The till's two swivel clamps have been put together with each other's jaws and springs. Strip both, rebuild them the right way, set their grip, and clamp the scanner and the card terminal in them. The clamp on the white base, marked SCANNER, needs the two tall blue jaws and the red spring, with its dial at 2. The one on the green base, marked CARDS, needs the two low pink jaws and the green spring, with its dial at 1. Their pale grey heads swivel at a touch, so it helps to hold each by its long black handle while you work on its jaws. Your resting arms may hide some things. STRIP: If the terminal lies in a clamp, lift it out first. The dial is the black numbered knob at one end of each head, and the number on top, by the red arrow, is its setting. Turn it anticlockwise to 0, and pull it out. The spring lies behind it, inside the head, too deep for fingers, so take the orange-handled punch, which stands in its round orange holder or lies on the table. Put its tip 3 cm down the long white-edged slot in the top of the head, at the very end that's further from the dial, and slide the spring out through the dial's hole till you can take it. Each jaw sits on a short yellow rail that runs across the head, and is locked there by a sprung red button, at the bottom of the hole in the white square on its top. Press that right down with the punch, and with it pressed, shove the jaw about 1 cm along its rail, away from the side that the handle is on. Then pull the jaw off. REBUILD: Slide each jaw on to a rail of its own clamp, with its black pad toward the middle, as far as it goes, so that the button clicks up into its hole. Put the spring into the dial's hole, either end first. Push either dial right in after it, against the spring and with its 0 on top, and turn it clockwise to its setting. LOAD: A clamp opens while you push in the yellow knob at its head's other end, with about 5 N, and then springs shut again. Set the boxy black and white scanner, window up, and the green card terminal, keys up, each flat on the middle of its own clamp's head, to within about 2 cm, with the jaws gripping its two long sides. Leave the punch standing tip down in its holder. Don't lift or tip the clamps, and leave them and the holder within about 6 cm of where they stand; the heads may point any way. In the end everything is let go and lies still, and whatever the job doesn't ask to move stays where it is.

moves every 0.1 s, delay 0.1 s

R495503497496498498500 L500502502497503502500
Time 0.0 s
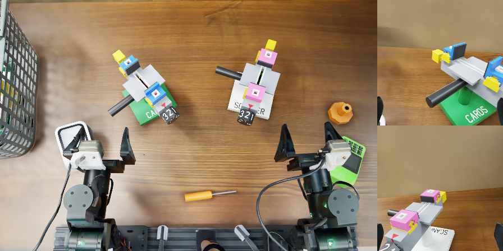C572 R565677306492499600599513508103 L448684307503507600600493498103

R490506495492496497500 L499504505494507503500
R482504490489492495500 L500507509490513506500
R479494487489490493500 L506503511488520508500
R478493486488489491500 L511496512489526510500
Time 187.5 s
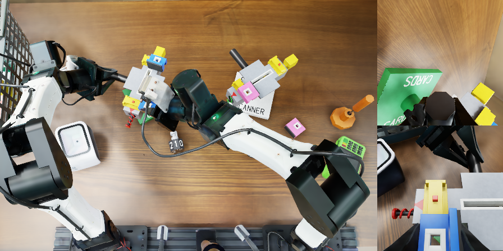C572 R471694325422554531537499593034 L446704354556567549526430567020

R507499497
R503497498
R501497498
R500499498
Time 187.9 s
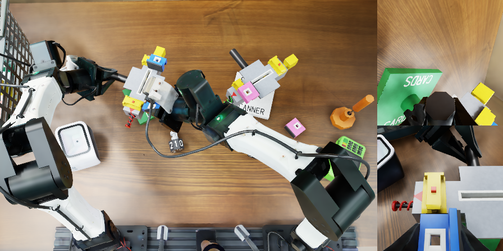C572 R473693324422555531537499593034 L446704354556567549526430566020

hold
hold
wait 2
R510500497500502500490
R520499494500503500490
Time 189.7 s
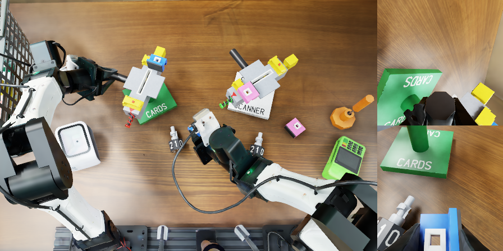C572 R505714313455558568583499556034 L447704354556567549527430566020

R527511502501523501490
R521511504502518501490
R515513503502514501490
R513518501501511499490
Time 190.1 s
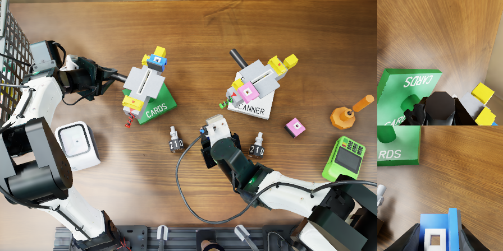C572 R512717314467556576592501540034 L447704354556567549527430566020

R512521499499509498490
R509515500500507498490
R506512501500506498490
R504513500500505498490
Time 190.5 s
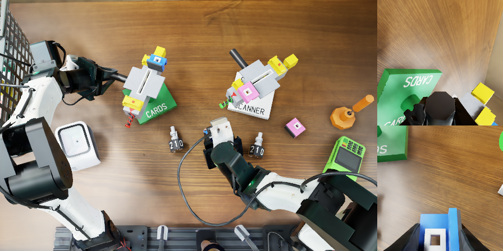C572 R513720313470557577593501536034 L447704354556567549527430566020

R503515500500504498490
R503516500500503498490
R504516500500503498490
R504514499500503498490
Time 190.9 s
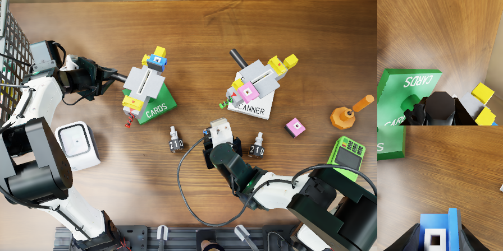C572 R513722314470556577594501535034 L447704354556567549527430566020

R504511499499503497490
R504508499499503497490
R503507500500503498490
R503506501500503498490
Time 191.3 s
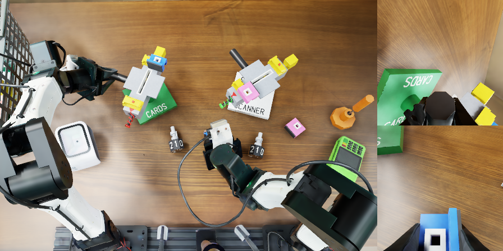C572 R514723313471557577594501535034 L447704354556567549527430566020

R503506500500503498490
R502504500
R501502501
hold
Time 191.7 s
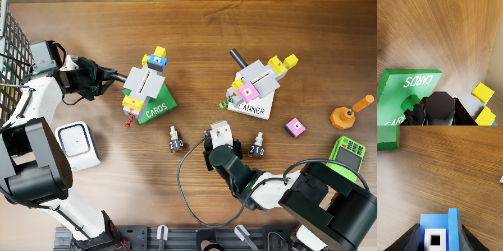C572 R514725313473557577594499533034 L447704354556567549527430566020

hold
hold
hold
hold
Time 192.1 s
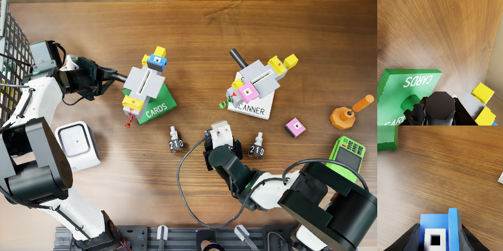C572 R514724313474557578595499533034 L447704354556567549527430566020

hold
R499500501500500500536
R499501500500499500536
R499499500500499501521
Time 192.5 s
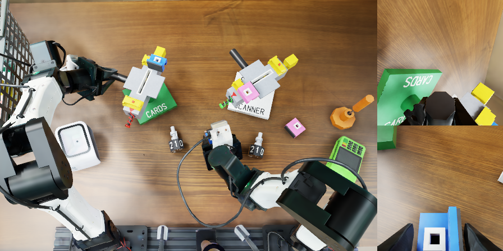C572 R515726313474558577595498532068 L447704355556567549527430566020

R498497501
R498497501
R498497500
R499487496
R501478491
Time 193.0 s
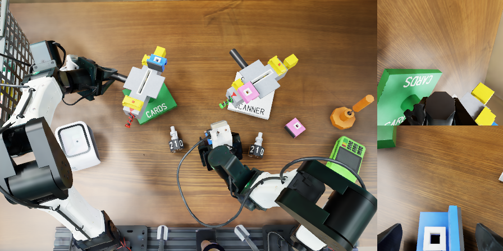C572 R515725313474558577594498533068 L447704355556567549527430566020

R502462491501498502500
R500452490502496502500
R491443502503489503505
R480435514503482504505
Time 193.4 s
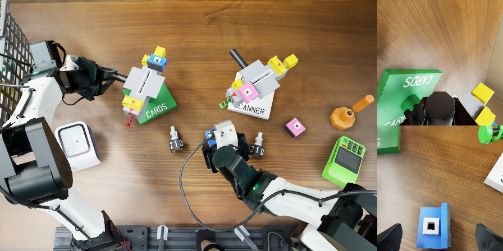C572 R517713310472559575593498536071 L447704355556567549527430566020

R468439529503476504500
R462447536503473502500
R460463533502473500500
R463478527500475499500
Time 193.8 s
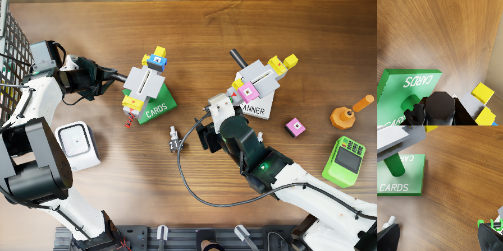C572 R507693324454555570584500555073 L447704355556567549527430566020

R466484523499478499500
R475488516500483499500
R476486518501485500500
R475486521500485500500
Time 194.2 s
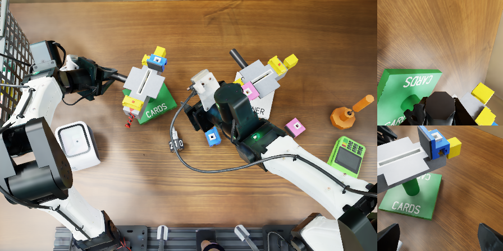C572 R499689332444556562574499567073 L447704355556567549527430566020

R472485528500484500500
R478488520500487500500
R478489520501485501500
R477490521500484500500
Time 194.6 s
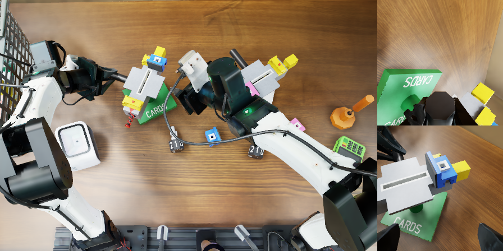C572 R493685339438555556566499575073 L447704355556567549527430566020

R477490524500484501500
R479491520501485501500
R481494515501485501500
R484497511500486501500
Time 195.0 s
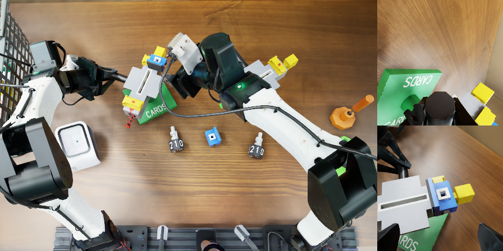C572 R487682348431555547556499583073 L447704355556567549527430566020

R487499509500487501500
R490500507500488500500
R491500506500489500500
R492500506500490501500
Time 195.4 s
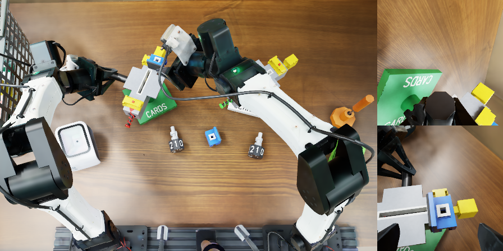C572 R483682351427555540547499588073 L447704355556567549527430566020

R494500504500493501500
R495503503500492501500
R494505503499490500500
R495506504499490500500
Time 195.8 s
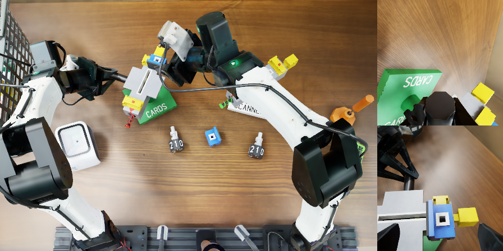C572 R482681352424555535541498591073 L447704355556567549527430566020

R497505502499493501500
R498503500499495501500
R498501499499497501500
hold
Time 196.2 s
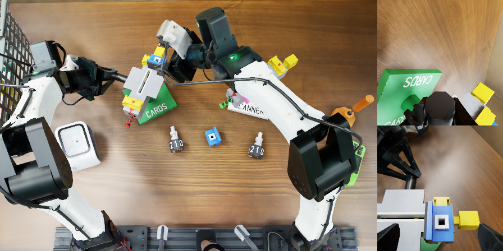C572 R481682353422554532537498593073 L447704355556567549527430566020

R499502500
R500502500
hold
hold
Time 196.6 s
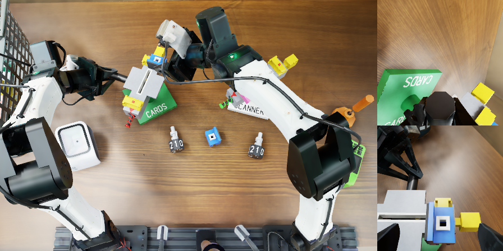C572 R481683353422554530536499593073 L447704355556567549527430566020

hold
hold
R498508501
R495514502
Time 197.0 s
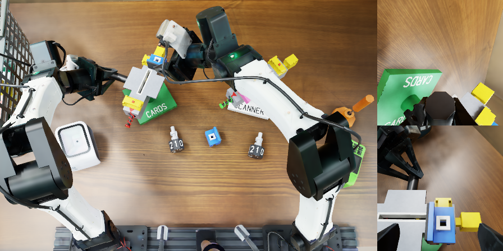C572 R481683353422554530535499594073 L447704355556567549527430566020

R493519503
R492521502
R495517501
R495515500
